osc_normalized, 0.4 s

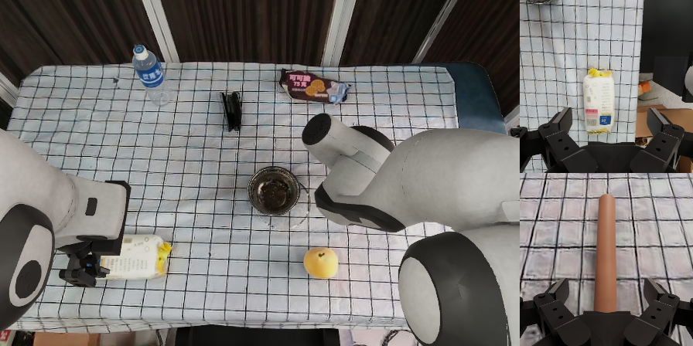R 552 -284 25, -2 -58 -81, -100 3 0, 85. L 327 250 312, 0 0 -100, -100 -2 0, 85. Camera 202 -12 888, 40 3 -92, 3 -100 -2

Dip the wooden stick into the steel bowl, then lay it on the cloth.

[-0.002, 0.025, 0.148, 0.000, 0.000, 0.001, -1.00, 0.000, 0.000, 0.000, 0.000, 0.000, 0.000, -1.00]
